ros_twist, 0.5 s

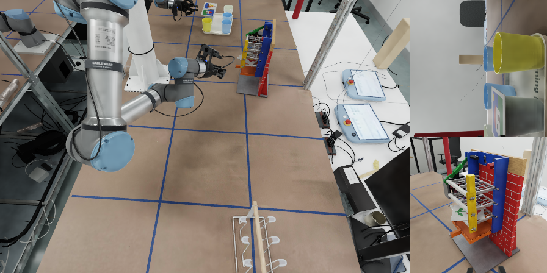R 440 -236 276, 58 65 -50, 74 -67 0, 32. L 242 703 117, 99 -8 -8, -8 1 -100, 22. Camera 403 -1124 972, -2 58 -82, 100 6 1

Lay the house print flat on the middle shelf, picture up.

right_twist: {linear: {x: 0.000, y: 0.000, z: 0.000}, angular: {x: 0.00, y: 0.00, z: 0.00}}
right_gripper: {position: 0.032}
left_twist: {linear: {x: 0.028, y: -0.002, z: -0.033}, angular: {x: 0.00, y: 0.00, z: 0.01}}
left_gripper: {position: 0.022}
